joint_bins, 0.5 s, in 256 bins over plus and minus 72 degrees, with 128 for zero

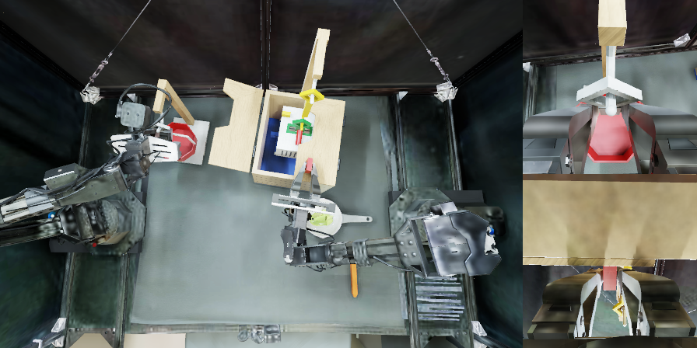R joints 11 25 16 -75 106 -46, 133 -105 213, 99 -17 0, 17 99 -1, 12. L joints 24 -27 45 46 54 -81, 226 261 204, 69 -12 -72, -15 -99 3, 20. Camera -1 1 881, 17 2 -98, 0 -100 -2

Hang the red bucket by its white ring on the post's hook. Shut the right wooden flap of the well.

128 128 128 128 128 128 19 130 130 130 130 123 126 54
